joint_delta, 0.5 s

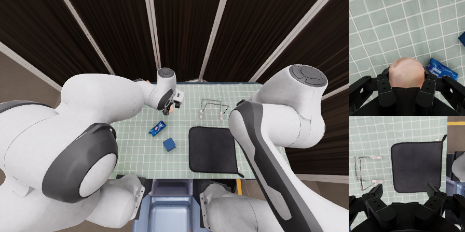R joints 1 -41 -1 -152 -1 113 45, 336 -250 324, 3 -1 -100, -100 -1 -3, 85. L joints -10 11 -10 -134 2 144 34, 475 75 109, -3 0 -100, -98 17 3, 52. Camera 121 4 858, 38 4 -92, 10 -99 1

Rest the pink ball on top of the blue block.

L468356467327465552453460
